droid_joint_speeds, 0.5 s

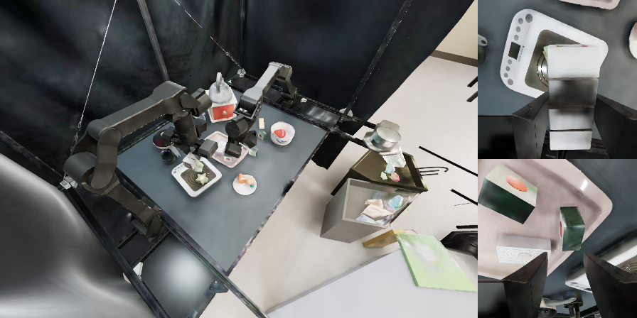R joints 3 134 119 -59 20 -118, 5 54 70, 31 29 -90, -54 84 9, 34. L joints 10 87 81 -84 0 -8, 25 217 165, 0 0 -100, -97 -23 0, 33. Camera -358 434 676, 38 -48 -79, -78 -63 1

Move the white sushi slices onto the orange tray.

[0.09, -0.63, -0.48, -0.30, -0.10, 0.34, 0.53, 0.00, 0.00, 0.00, 0.00, 0.00, 0.00, 0.69]
